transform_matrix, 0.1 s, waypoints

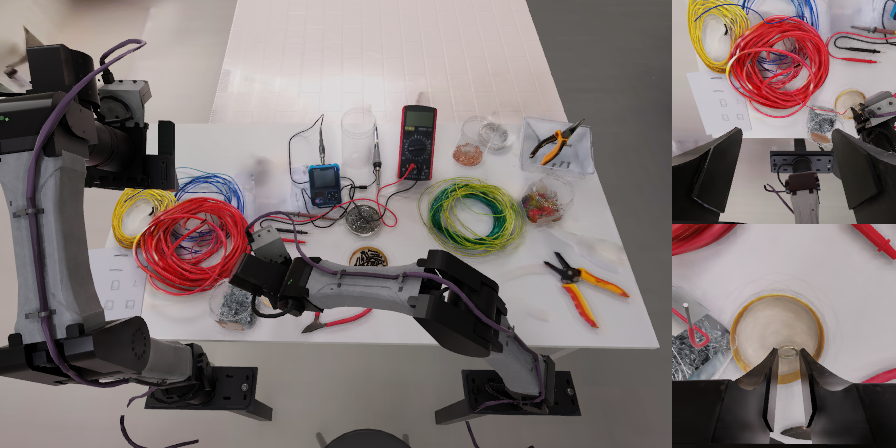R 199 161 22, 52 28 -80, 49 -87 2, 20. L 272 351 312, 49 1 -87, -2 -100 -2, 87. Camera -99 26 843, 49 3 -87, 2 -100 -2
right matrix: 0.694 0.493 0.524 0.199 0.406 -0.870 0.281 0.161 0.594 0.017 -0.804 0.022; gripper: 0.020
left matrix: 0.870 -0.022 0.493 0.272 -0.031 -0.999 0.010 0.351 0.493 -0.024 -0.870 0.312; gripper: 0.087

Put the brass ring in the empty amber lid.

right matrix: 0.691 0.499 0.523 0.200 0.404 -0.867 0.293 0.167 0.599 0.008 -0.800 0.031; gripper: 0.000
left matrix: 0.869 -0.022 0.493 0.272 -0.031 -0.999 0.010 0.351 0.493 -0.024 -0.870 0.313
